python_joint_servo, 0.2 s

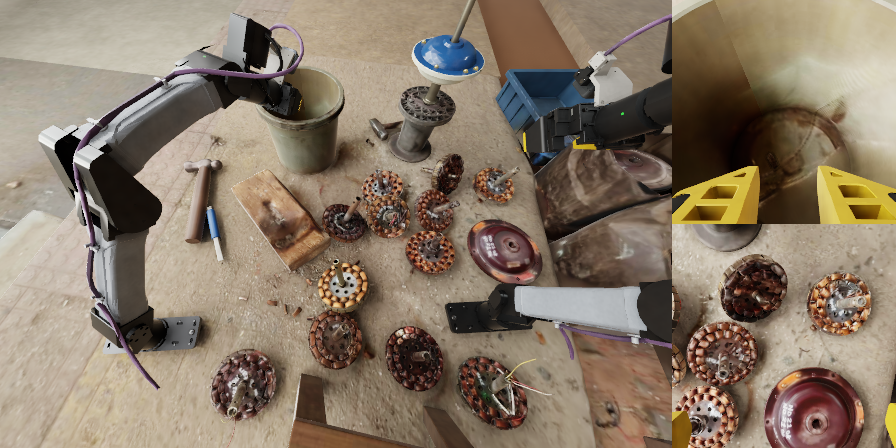R joints -12 78 98 -83 -5 -12, 277 -445 315, 46 -1 -89, 1 -100 1, 93. L joints -32 131 130 -38 -1 0, 535 75 232, 67 -39 -63, -51 -86 -1, 26. Camera -33 -5 617, 45 -5 -89, -5 -100 3
right.servo_j([-0.213, 1.358, 1.708, -1.454, -0.092, -0.211])
right.gripper.move(0.093)
left.servo_j([-0.550, 2.294, 2.275, -0.667, -0.018, 0.000])
left.gripper.move(0.026)

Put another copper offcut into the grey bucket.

left.servo_j([-0.551, 2.289, 2.293, -0.652, -0.003, -0.002])
